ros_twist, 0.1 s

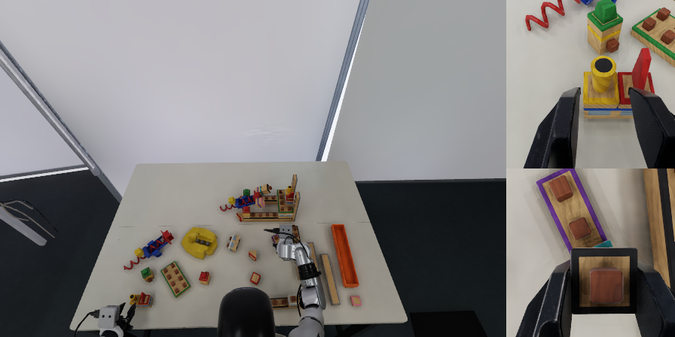R 372 -148 51, 47 -6 -88, -11 -99 1, 31. L 172 406 83, 86 -6 -51, -6 -100 1, 32. Camera -64 -9 1015, 67 -3 -74, -4 -100 0

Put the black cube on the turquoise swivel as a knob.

right_twist: {linear: {x: -0.033, y: -0.007, z: -0.069}, angular: {x: -0.08, y: 0.18, z: 0.03}}
right_gripper: {position: 0.019}
left_twist: {linear: {x: 0.000, y: 0.000, z: 0.000}, angular: {x: 0.00, y: 0.00, z: 0.00}}
left_gripper: {position: 0.033}
